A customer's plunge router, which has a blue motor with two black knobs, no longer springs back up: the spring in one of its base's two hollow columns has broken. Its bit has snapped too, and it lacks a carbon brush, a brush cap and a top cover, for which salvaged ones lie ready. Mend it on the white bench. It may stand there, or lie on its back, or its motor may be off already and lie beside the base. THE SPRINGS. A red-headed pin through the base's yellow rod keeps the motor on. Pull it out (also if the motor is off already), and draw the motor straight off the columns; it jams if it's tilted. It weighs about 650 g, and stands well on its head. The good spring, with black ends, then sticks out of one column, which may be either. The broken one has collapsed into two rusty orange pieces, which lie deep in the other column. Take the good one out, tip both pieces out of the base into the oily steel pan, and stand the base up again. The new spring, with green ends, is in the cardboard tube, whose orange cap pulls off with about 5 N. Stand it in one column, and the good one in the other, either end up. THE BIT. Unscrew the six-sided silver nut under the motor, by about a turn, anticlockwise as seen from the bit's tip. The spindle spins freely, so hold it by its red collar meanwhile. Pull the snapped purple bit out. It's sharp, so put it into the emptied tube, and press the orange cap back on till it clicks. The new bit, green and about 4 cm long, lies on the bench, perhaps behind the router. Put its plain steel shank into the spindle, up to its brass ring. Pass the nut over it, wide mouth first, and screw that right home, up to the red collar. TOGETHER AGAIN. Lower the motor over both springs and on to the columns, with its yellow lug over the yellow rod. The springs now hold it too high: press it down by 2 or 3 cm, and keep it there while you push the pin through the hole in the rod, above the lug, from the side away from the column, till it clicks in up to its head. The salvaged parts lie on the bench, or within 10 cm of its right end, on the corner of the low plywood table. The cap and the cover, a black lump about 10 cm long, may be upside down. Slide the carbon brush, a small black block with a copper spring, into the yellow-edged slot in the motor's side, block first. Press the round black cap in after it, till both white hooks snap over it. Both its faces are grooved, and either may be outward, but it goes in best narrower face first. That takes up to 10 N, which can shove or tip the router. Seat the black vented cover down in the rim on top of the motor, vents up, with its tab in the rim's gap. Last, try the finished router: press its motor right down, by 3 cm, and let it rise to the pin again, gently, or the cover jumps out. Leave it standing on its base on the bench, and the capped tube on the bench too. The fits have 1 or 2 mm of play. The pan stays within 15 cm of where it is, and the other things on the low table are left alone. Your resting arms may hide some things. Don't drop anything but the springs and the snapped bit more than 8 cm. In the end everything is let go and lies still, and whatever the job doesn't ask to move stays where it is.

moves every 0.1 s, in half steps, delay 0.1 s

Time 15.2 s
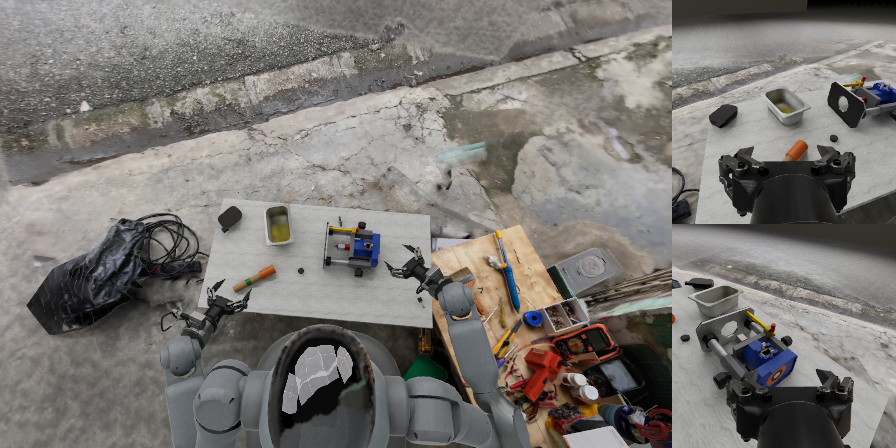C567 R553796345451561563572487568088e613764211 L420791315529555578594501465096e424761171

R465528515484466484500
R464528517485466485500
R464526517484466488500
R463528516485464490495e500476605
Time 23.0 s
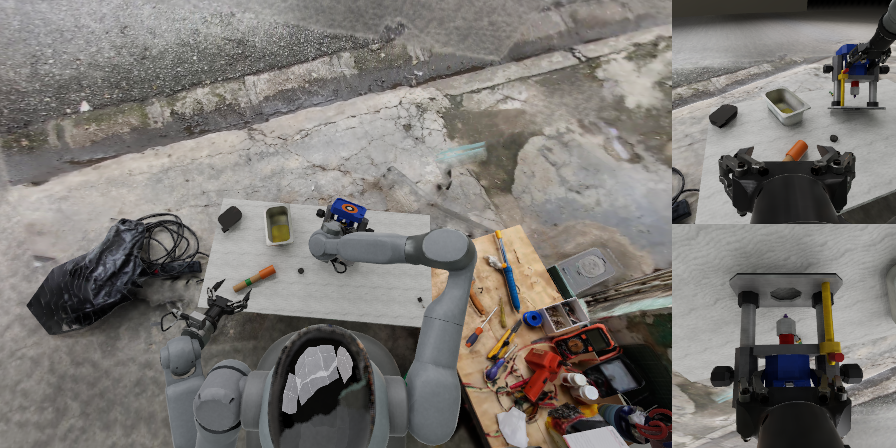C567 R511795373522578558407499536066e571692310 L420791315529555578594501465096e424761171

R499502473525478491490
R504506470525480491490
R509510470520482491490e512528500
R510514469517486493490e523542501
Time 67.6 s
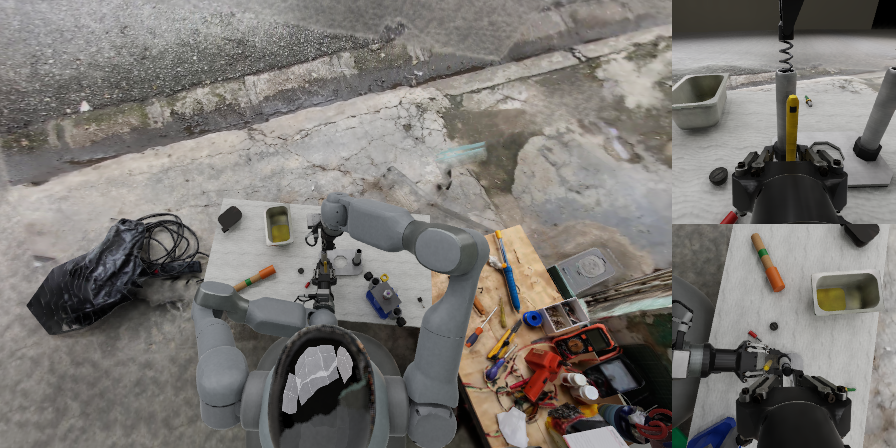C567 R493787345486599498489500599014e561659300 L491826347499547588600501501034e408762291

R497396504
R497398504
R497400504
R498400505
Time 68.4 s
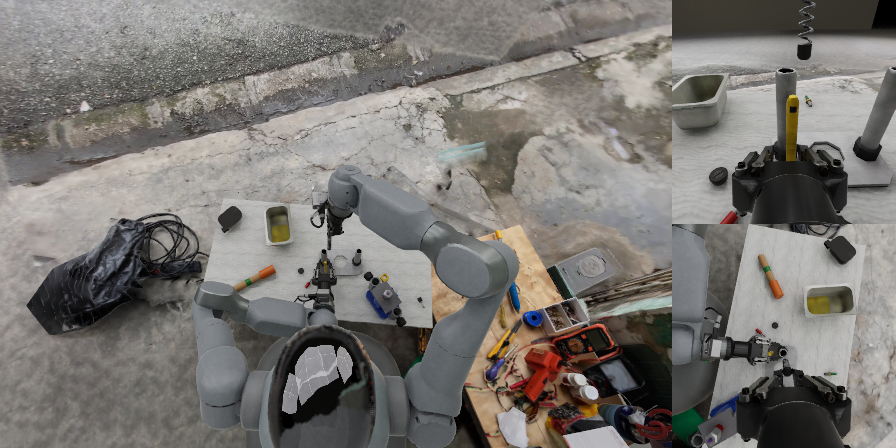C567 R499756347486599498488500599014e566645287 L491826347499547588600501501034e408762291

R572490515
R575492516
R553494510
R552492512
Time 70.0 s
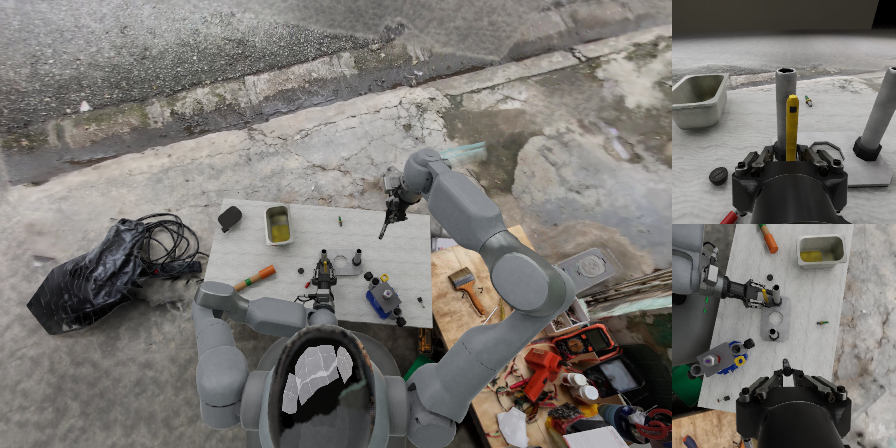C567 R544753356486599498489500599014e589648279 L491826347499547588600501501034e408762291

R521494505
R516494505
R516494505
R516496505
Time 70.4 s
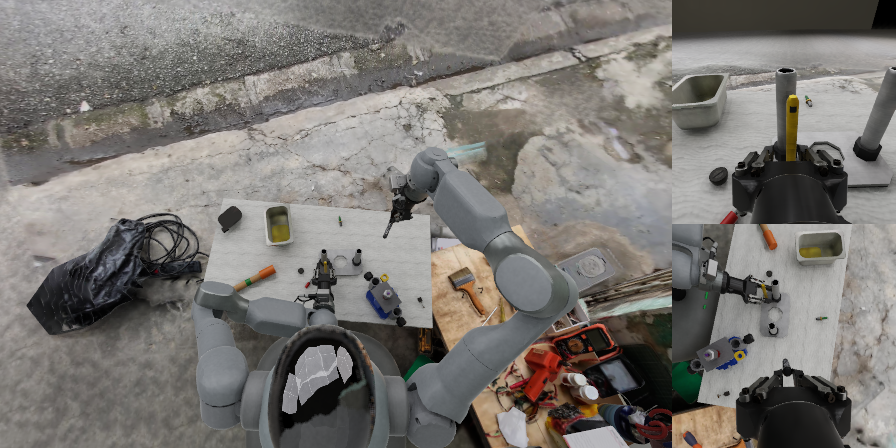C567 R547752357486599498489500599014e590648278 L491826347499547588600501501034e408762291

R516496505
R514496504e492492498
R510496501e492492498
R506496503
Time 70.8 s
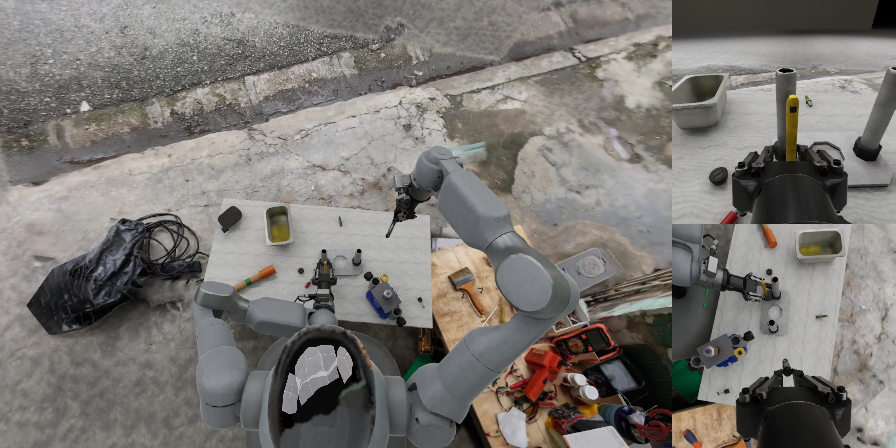C567 R550752357486599498489500599014e590648278 L491826347499547588600501501034e408762291

R501496502
R501496502
R501496502
R501496502
R501496502
R501496502
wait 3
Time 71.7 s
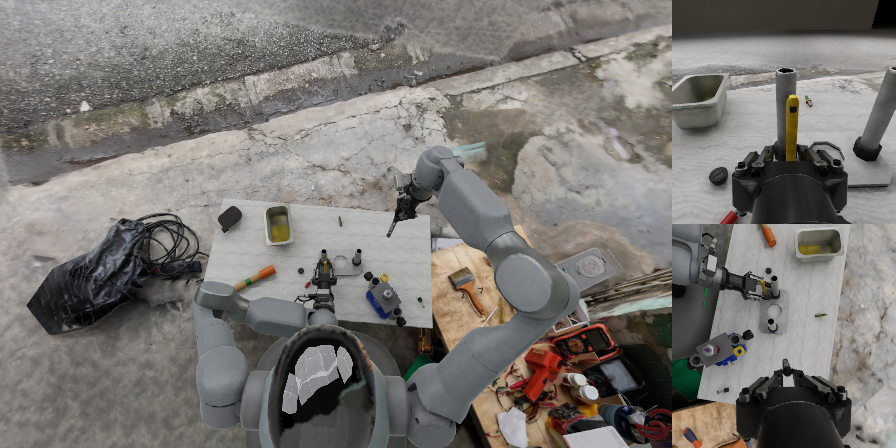C567 R550752358486599498489500599014e590647278 L491826347499547588600501501034e407762290

hold
L500468500
L500436500
L492408514508506507490
L490386528518512513490
L477392533520514521490e457492471
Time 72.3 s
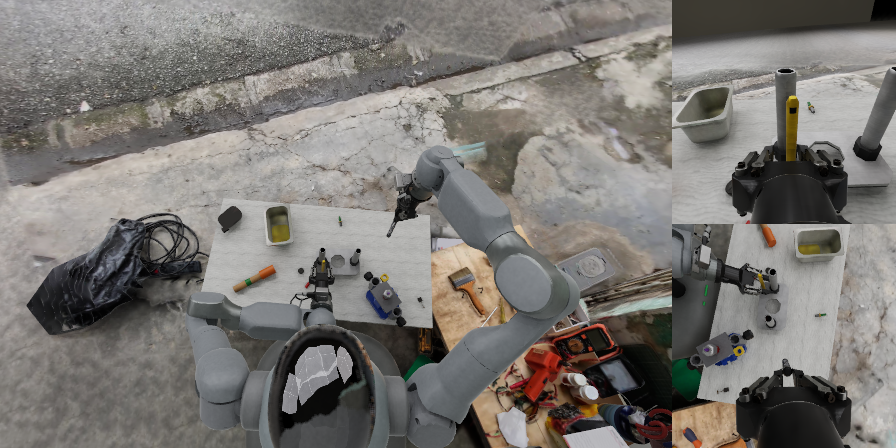C567 R550752358486599499489500599014e590647278 L488817347497546589600509499034e402764283

L473400533521516522490
L462406539523514526490
L455410543523514529490e450474475
L456424540521512525490e451484461
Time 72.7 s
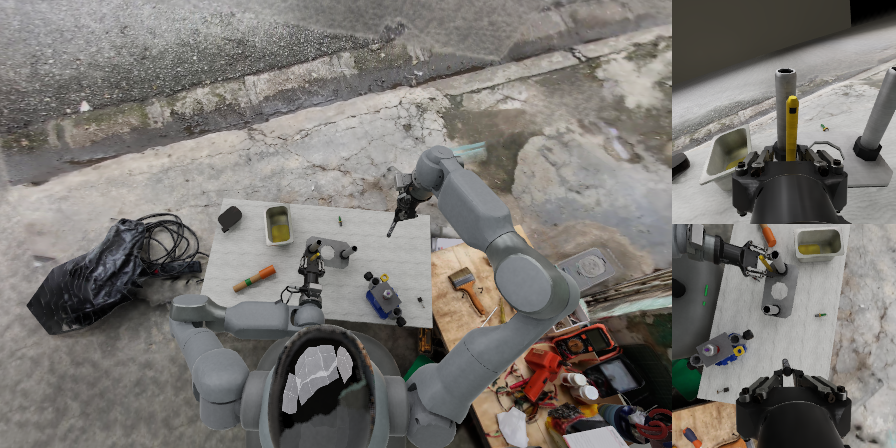C567 R550752358486599498489500599014e590647278 L479801353499535594595530490034e392760280

L450438539519506522490
L464446534517504518490
L463446536517506518490e471482480
L459446538518508520490e466480471
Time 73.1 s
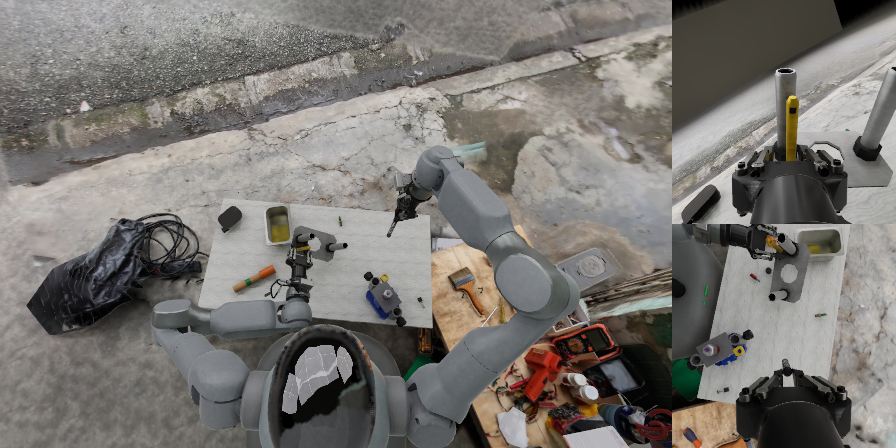C567 R550752358486599498489500599014e590647278 L469793359498526597588547489034e384755275

L454450537517502518490
L457450537518502520490
L454448541519506522490
L455452538518504520490
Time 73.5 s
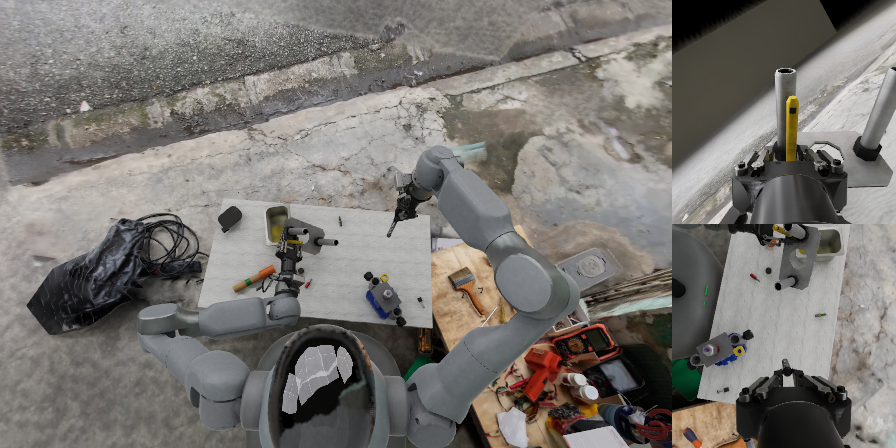C567 R550752358486599498489500599014e590647278 L459788365498518598579561490034e377750271

L458452536518504520490e475474484
L457448537520506523490e473472480
L452450538518504520490
L455452538516504521490
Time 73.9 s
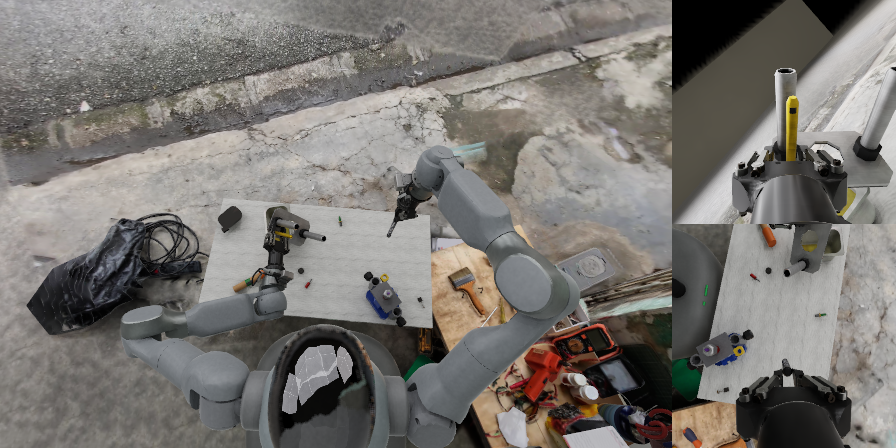C567 R550752358486599498489500599014e590647278 L449783371499509600568573494034e371743268

L453446539520506523490
L456452536519504522490
L453456535517502523490
L457450537518506524490
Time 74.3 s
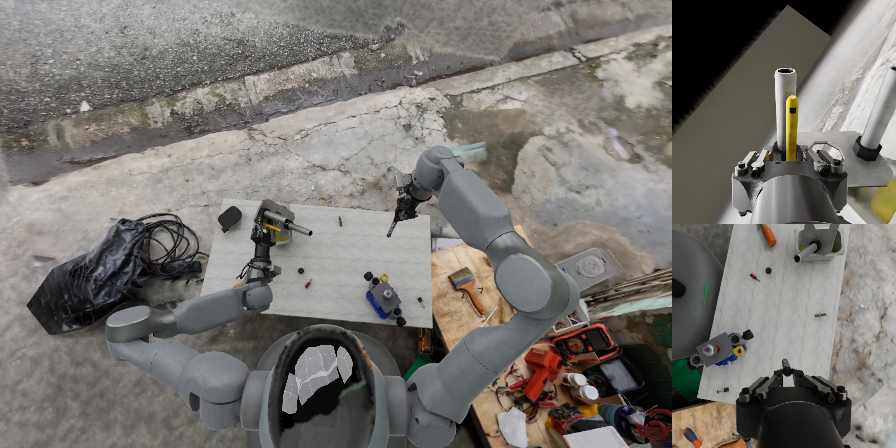C567 R550752358486599498489500599014e590647278 L439777377501501600555583499034e367735266

L456450536516504521490
L454456537517504523490
L455458538521506525490
L455464534516502521490
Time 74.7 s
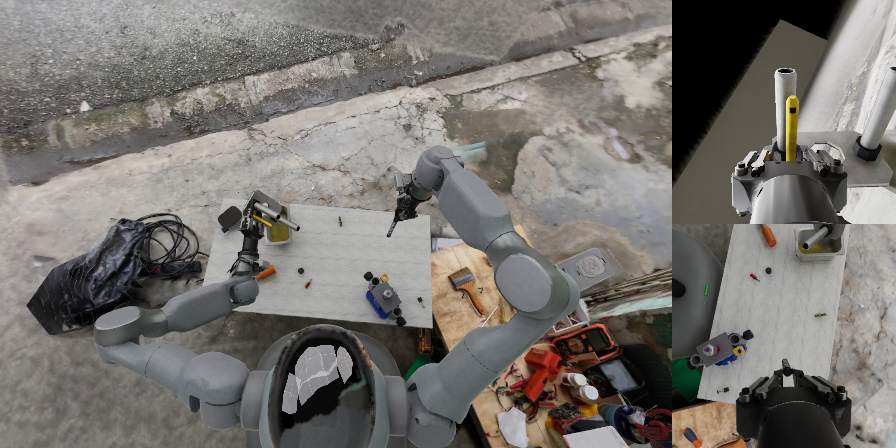C567 R550752358486599498489500599014e590647278 L430772384506492600541591505034e364730264

L455476534517502523490
L455480538522504527490
L461486533516500521490e503510496
L465500528515498519490e509524504
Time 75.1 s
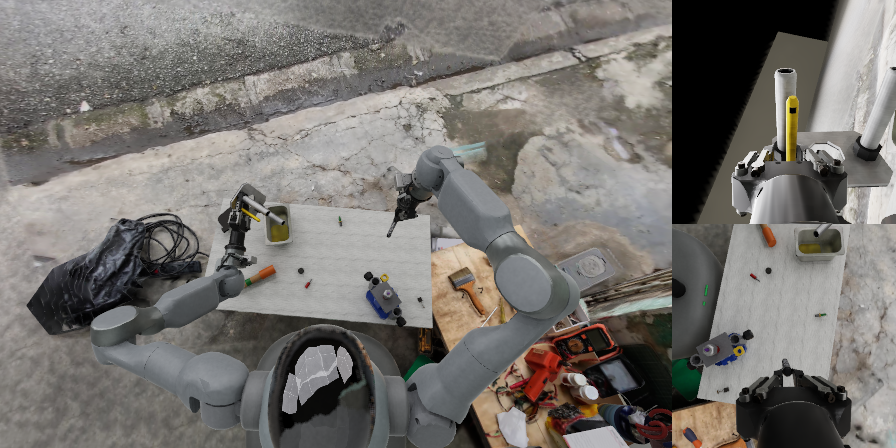C567 R550752358486599498489500599014e590647278 L419771390509484598525596513034e364729264

L469514531519500522490
L464520529516498521490
L491492509517498523490
L525462491521502522490
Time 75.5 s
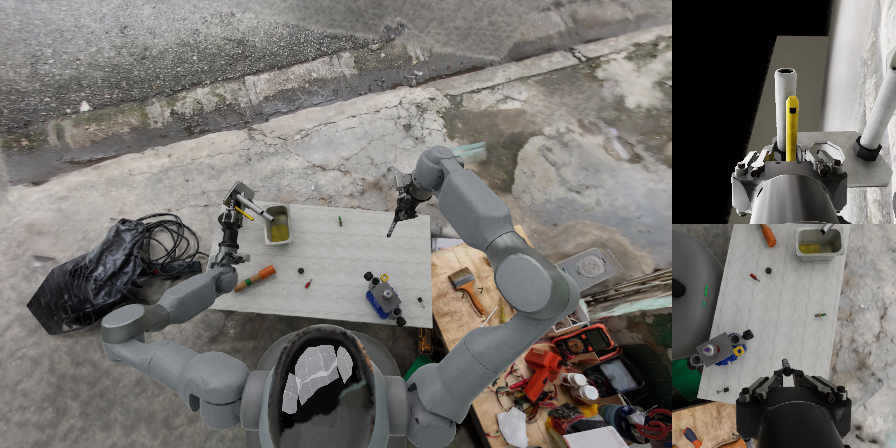C567 R550752358486599498489500599014e590647278 L412776394510477597510597522034e366734265

L540452485521504522490
L538458486520502523490
L540458485521502522490
L545456482521502522490
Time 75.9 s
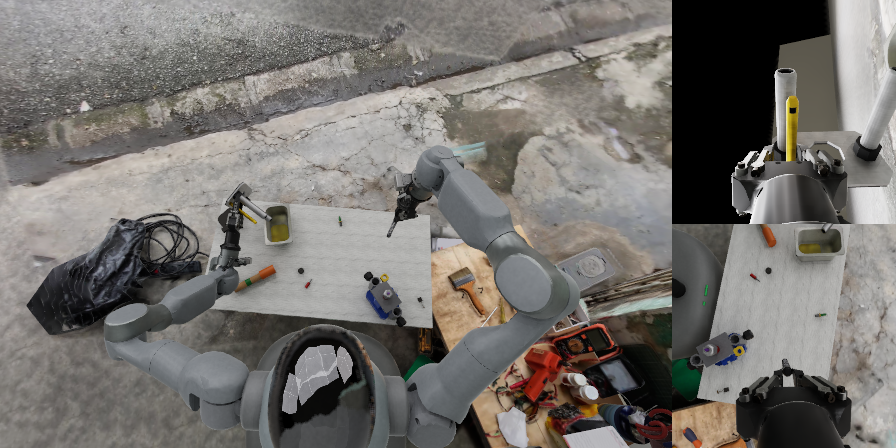C567 R550752358486599498489500599014e590647278 L417772390515468594494594533034e367735266

L542460481520502523490
L544462480521502522490e504512495
L548464479521504522490e506518494
L543468479521502522490
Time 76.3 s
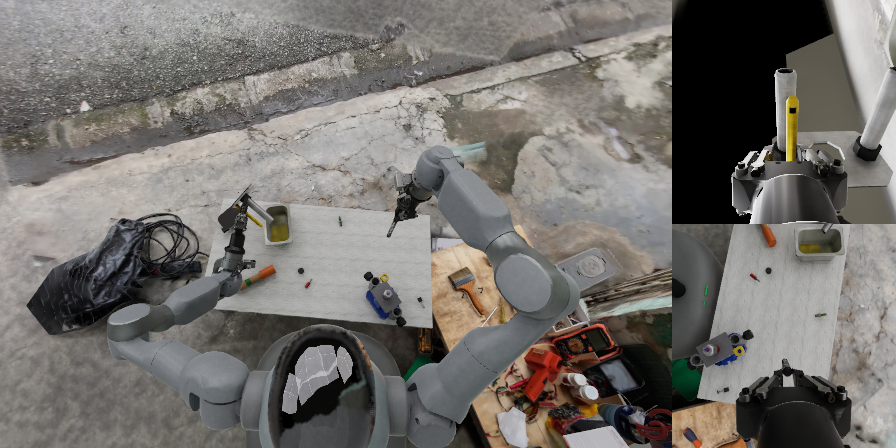C567 R550752358486599498489500599014e590647278 L425768385522460589478587544034e368737266

L522474490514500513490
L525478491513502511490
L530478488515502515490
L532478487515502515490
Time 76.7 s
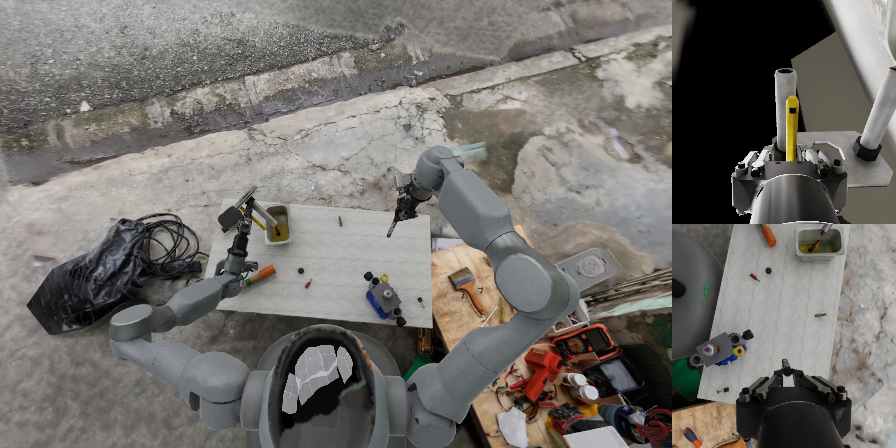C567 R550752358486599498489500599014e590647278 L430766382527456586469580551034e369739265

L513478495510500506490
L506478499509498504490
L514478497509500509490
L515480494508500507490
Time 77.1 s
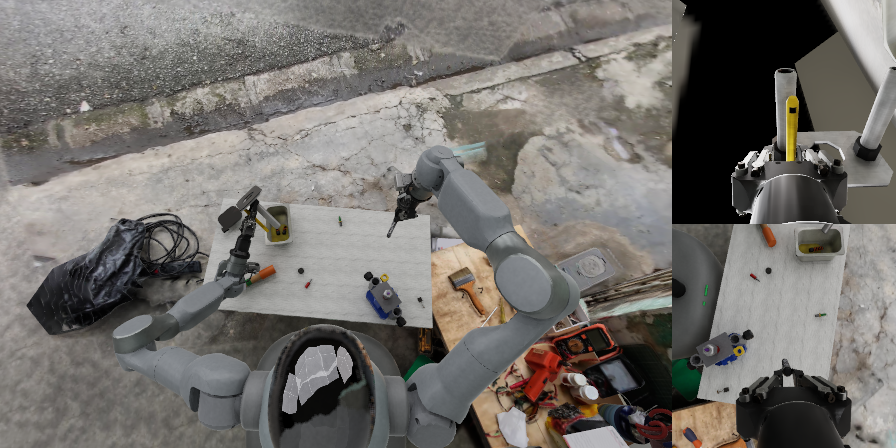C567 R550752358486599498489500599014e590647278 L433765380531454583464575555034e369745259

L511478496510500506490
L516478496510502506490
L514480497508500507490
L510482497507500505490e507520483
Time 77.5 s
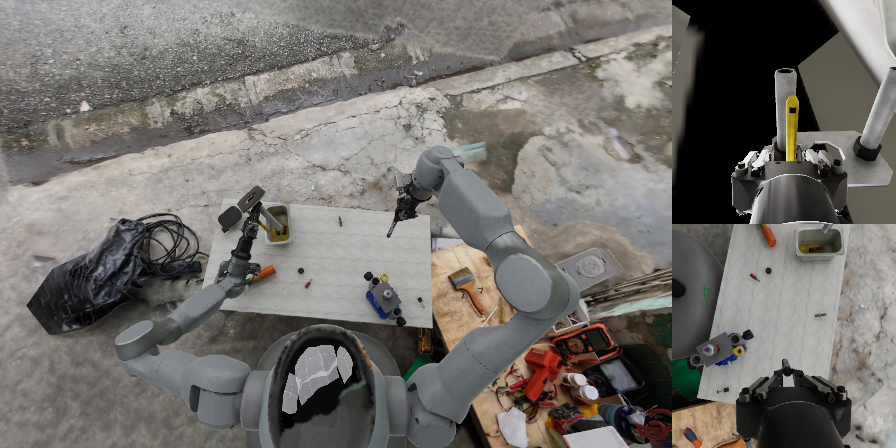C567 R550752358486599498489500599014e590647278 L436765379533453582460571557034e370749256

L508480498507500501490
L505480502
L504480503
L504480503
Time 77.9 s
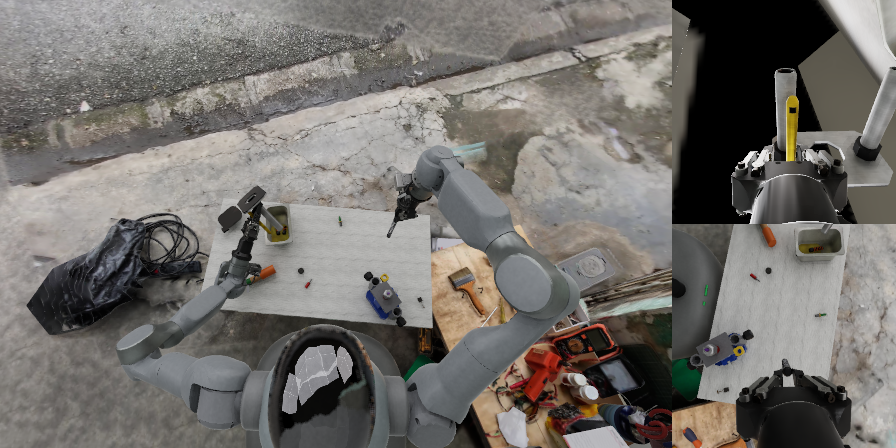C567 R550752358486599498489500599015e590647278 L436765378534452581459570558034e371751254

L505482502
L505482502
L505482502
L505482502
L505482502
L504484503
L503488501
L503494501
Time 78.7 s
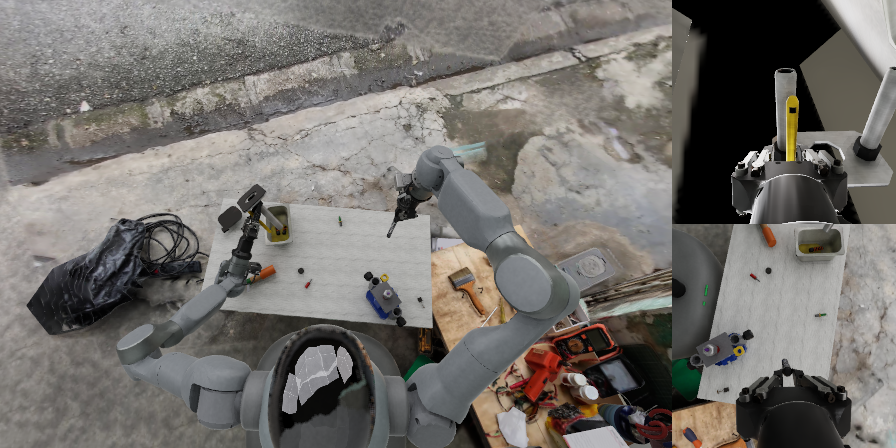C567 R550752358486599498489500599015e590647278 L437763378534451581459569559034e371751254

L502496499
L502496499
L502496499
L502496499
L502496499
L502496499
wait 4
L520502498490504490490
L541504496477508478490
L556506490472512474490
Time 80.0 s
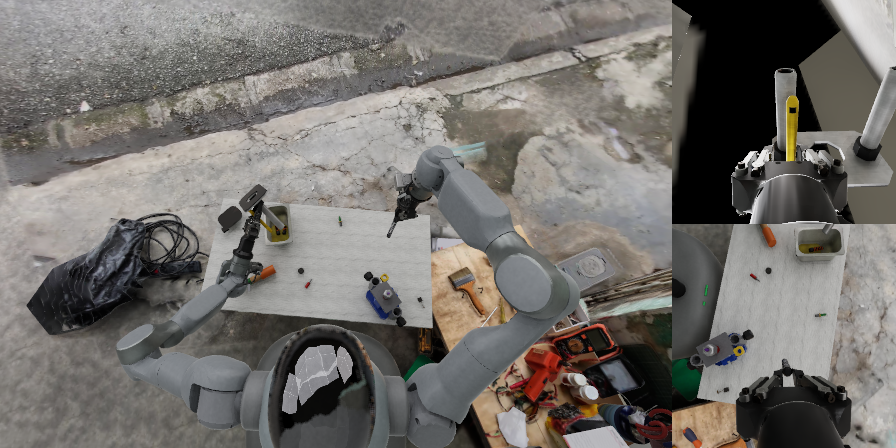C567 R550752358486599498489500599015e590647278 L439763379532453582463574556034e371751254

L558504489474512473490e506520474
L554506491473510471490e511528471
L552502490475510471490
L552502492476510472490
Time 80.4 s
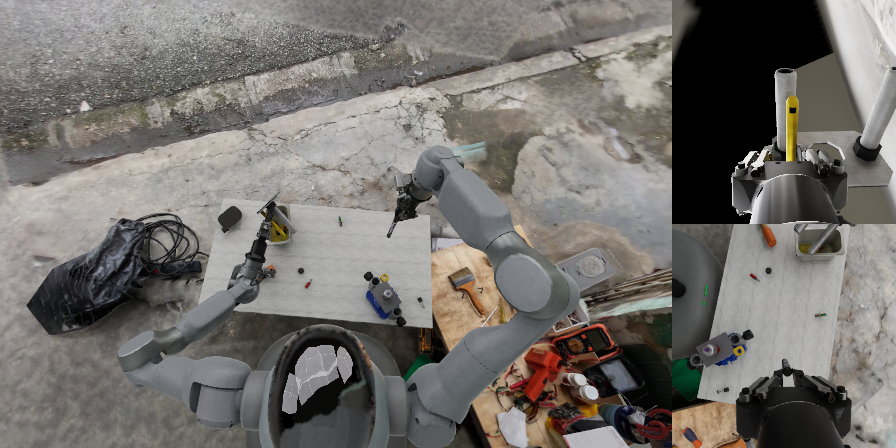C567 R550752358486599498489500599015e590647278 L449765377531464588483589542034e372754250

L552506492474508473490
L553510489475508471490e522534477
L552512490475506471490e529544473
L545518491476504468490
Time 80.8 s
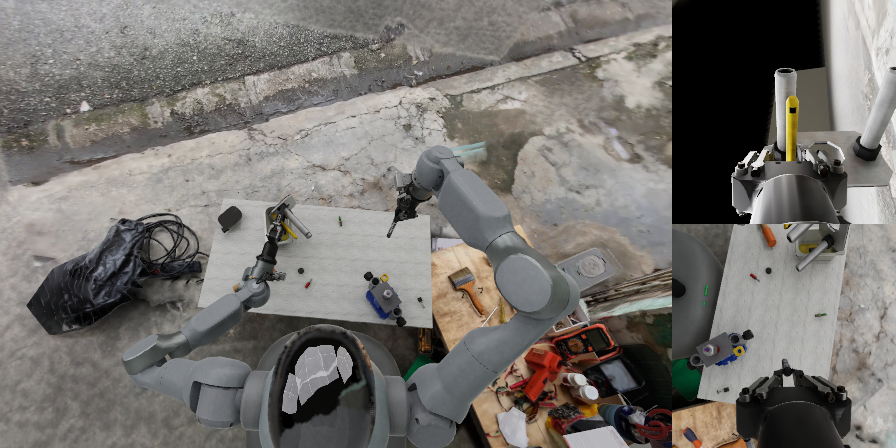C567 R550752358486599498489500599015e590647278 L459767376529476593503597525034e375758248

L544518492476502468490
L545526491476502470490
L544528492478500469490e544548476
L539534492478498469490e552554469
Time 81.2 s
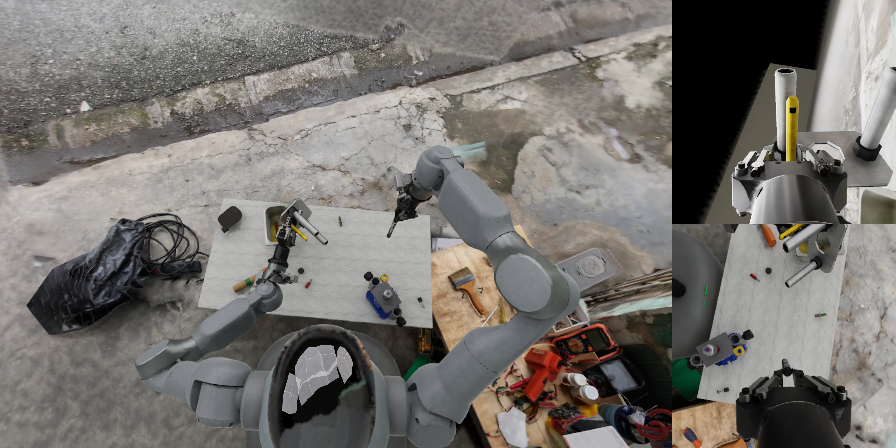C567 R550752358486599498489500599015e590647278 L467773375525486596524597508034e381766245

L535536492477498467490
L533538493477496467490
L534538495478496469490
L536542494478496469490e568548465
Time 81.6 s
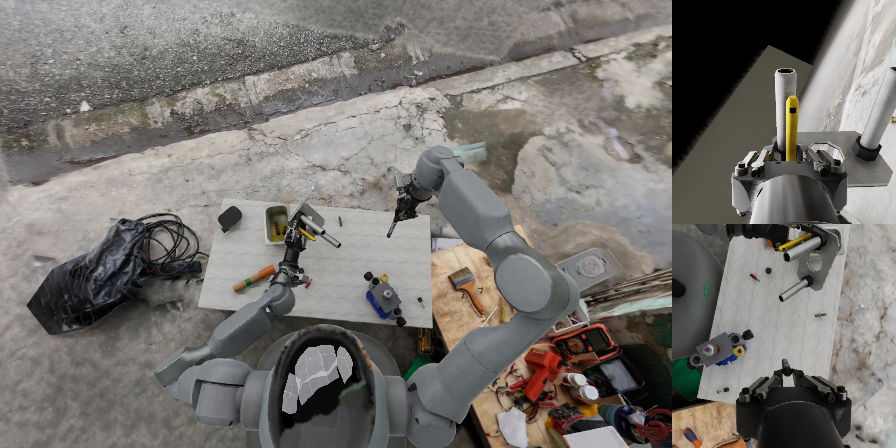C567 R550752358486599498489500599015e590647278 L473781374519497598546589494034e392775240

L531544494478494469490e574546460
L530546493478492469490
L529548495478492469490
L531548494478494469490
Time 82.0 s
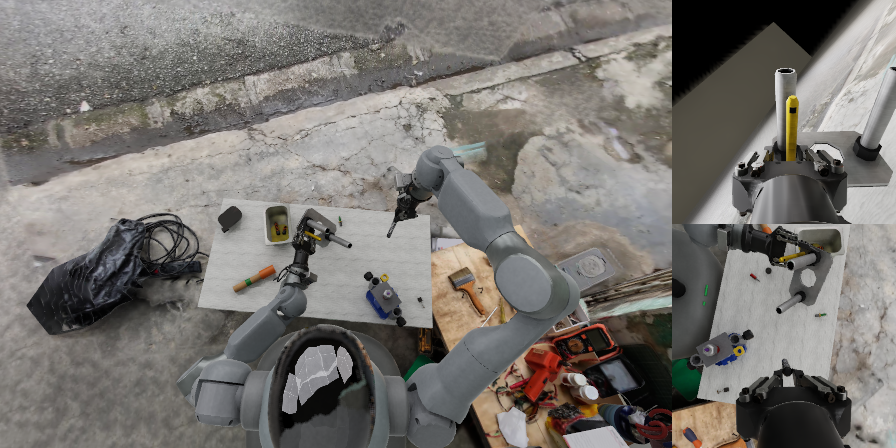C567 R550752358486599498489500599015e590647278 L478790373514509599565574484034e405783234

L531548494478494469490
L531546494478492469490e570524473
L533546493477494467490e571520475
L533548493477494467490
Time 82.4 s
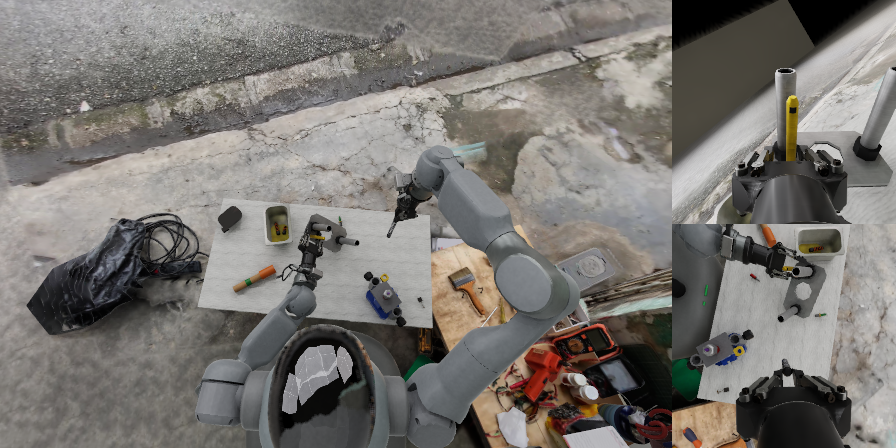C567 R550752358486599498489500599015e590647278 L483800373512522597581555478034e418788230

L531546494478492469490
L536546494478494469490
L537546493478494469490e531506506
L534546495478494469490e520504512
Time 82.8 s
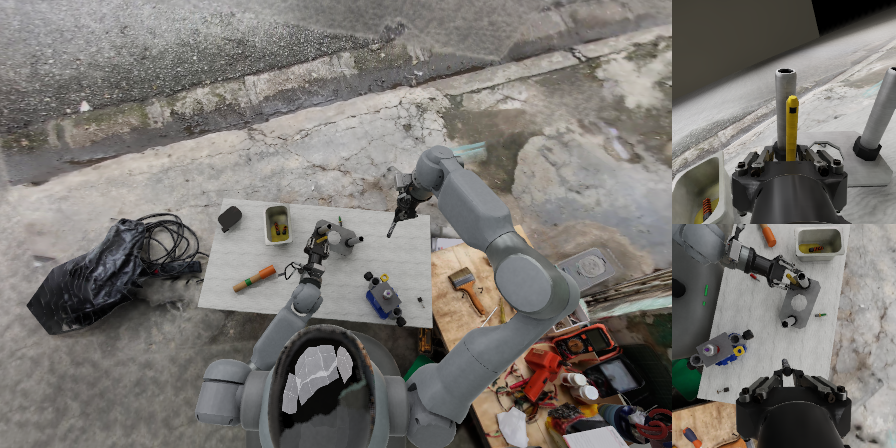C567 R550752358486599498489500599015e590647278 L488810371512535593592531476034e429791227

L538542495480494468490
L534540495481494469490
L529534495484496475490e509502513
L525528495487496480490e491500521
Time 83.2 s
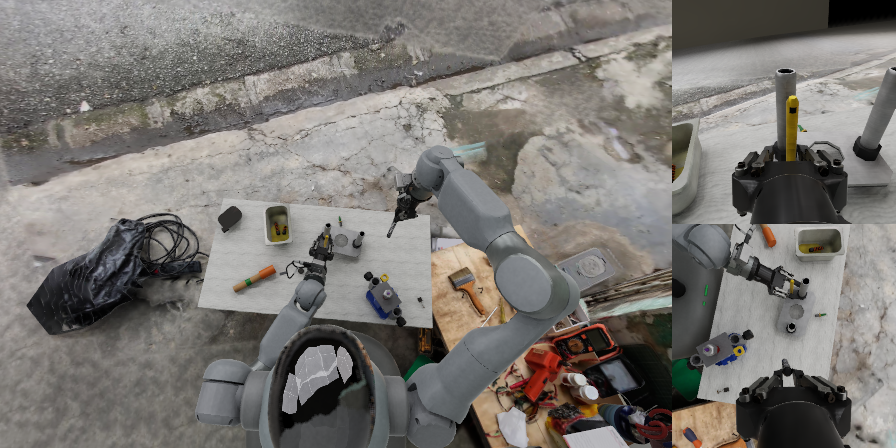C567 R550752358486599498489500599015e590647278 L493819370515546588597508479034e435791228

L521510500494500489490
L518508499
L513514499e470496521
L512516498e460496527
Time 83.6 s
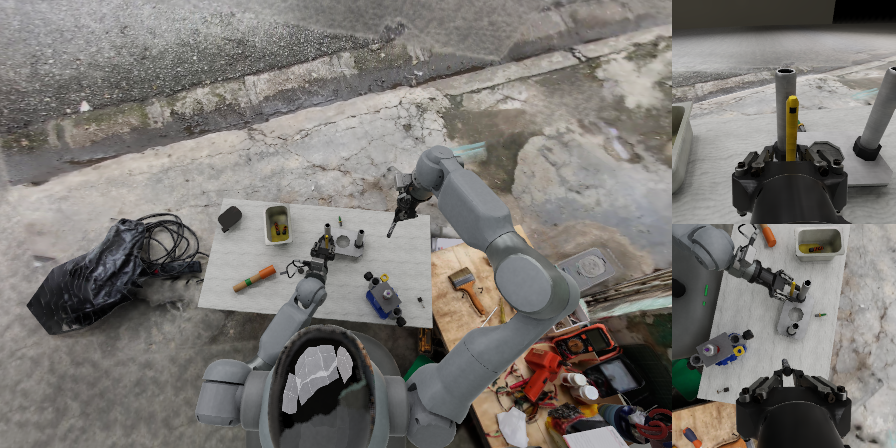C567 R550752358486599498489500599015e590647278 L495822370517549586598501480034e433791231

L512506498
L515504499
L513506499e473494522
L512510498e465492528
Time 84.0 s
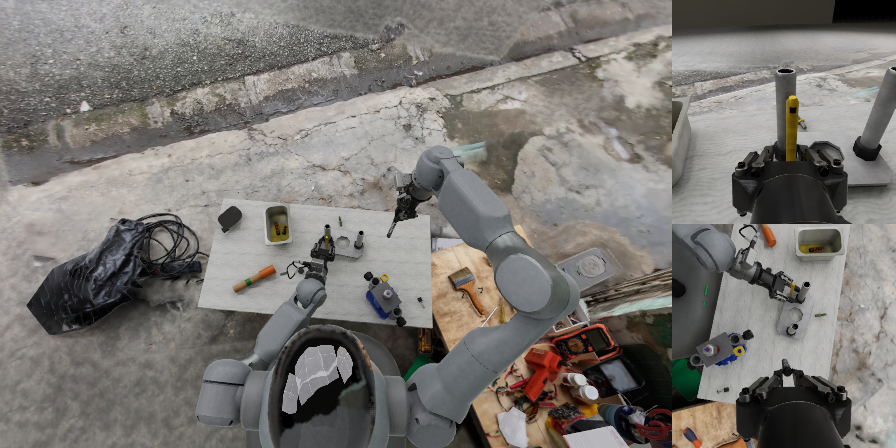C567 R550752358486599498489500599015e590647278 L495825370517549586598501480034e428791234

L512510498
L514508497
L512506498e487496514
L511506496e487496514
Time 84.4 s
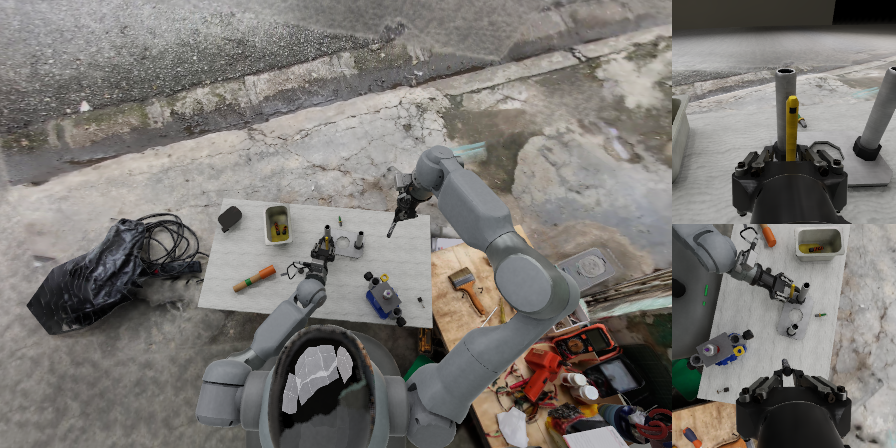C567 R550752358486599498489500599015e590647278 L495826371517548586598501480034e424790237

L511504496499502498517
L511504494499502498517
L511504494499502498515
L512508493499502498505
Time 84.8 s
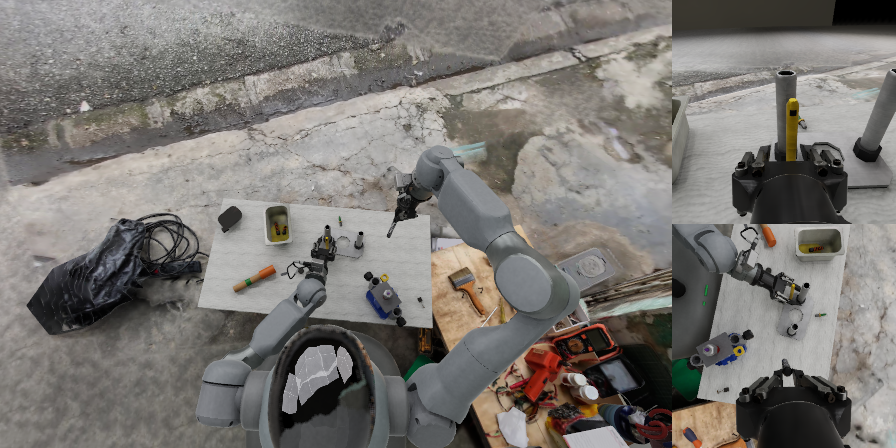C567 R550752358486599498489500599015e590647278 L495826371517548586598501480047e422790239

L512508493
L511508492
L510508492
L510508492
L510508492
L510508492
L508508493
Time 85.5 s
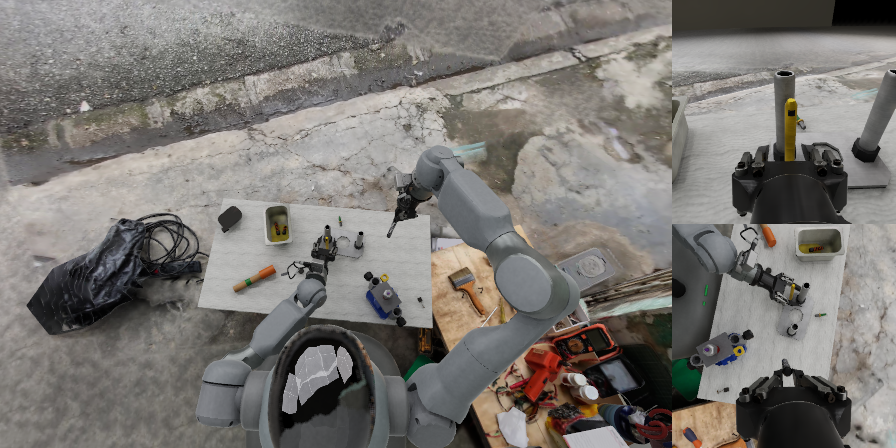C567 R550752358486599498489500599015e590647278 L495826371517548586598501480050e422790239

L505506497
L504504498
L504504498
L504504498
L504502498
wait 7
R470502507
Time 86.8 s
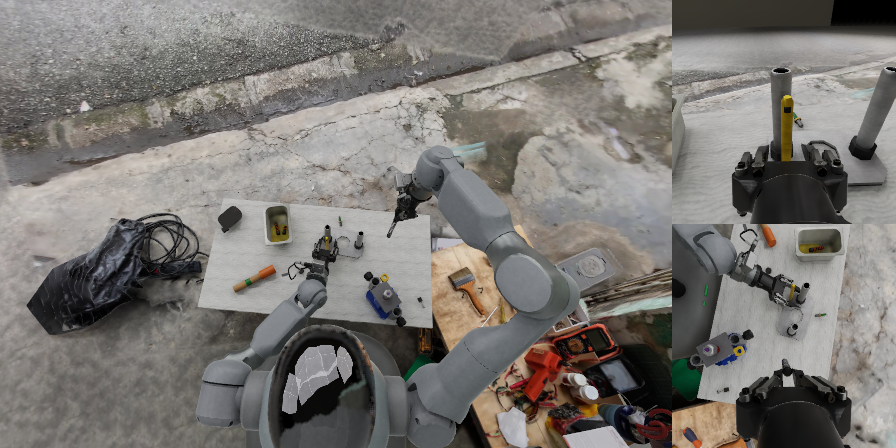C567 R550752358486599498489500599015e589647278 L496826370518548586598500480050e422790239

R441504514
R448504510
R449504512
R442504516
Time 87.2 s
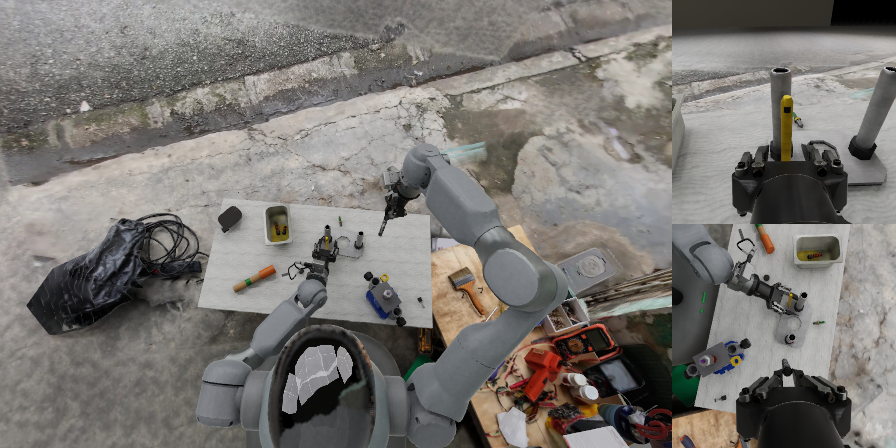C567 R542752359486599498489500599015e585647281 L496826370518548586598500480050e422790239

R449504512
R458502511
R463504511
R464504509e491512516
